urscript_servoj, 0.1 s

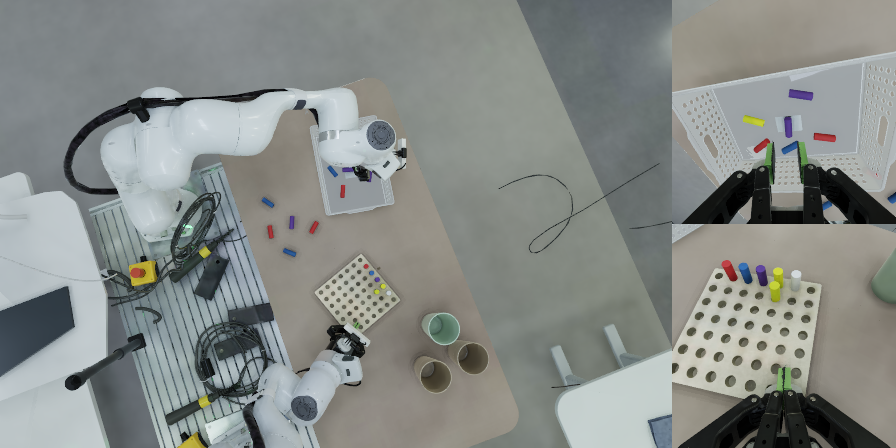R joints 17 1 16 -166 2 205 0, 420 -152 30, 55 34 -76, 53 -85 0, 0. L joints 6 17 -21 -103 13 114 -1, 600 304 108, -5 12 -99, -30 -95 -10, 30. Camera 406 -19 1437, 5 13 -99, 94 -35 0
servoj([0.2959, 0.0097, 0.2740, -2.8946, 0.0325, 3.5784, -0.0060]) # right
rq_move(255) # right
servoj([0.1100, 0.2983, -0.3649, -1.7997, 0.2296, 1.9870, -0.0254]) # left
rq_move(169) # left

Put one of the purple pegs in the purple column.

servoj([0.2963, 0.0152, 0.2742, -2.8951, 0.0343, 3.5776, -0.0077]) # right
servoj([0.1115, 0.4275, -0.3583, -1.6525, 0.2026, 1.8292, -0.0024]) # left
rq_move(171) # left
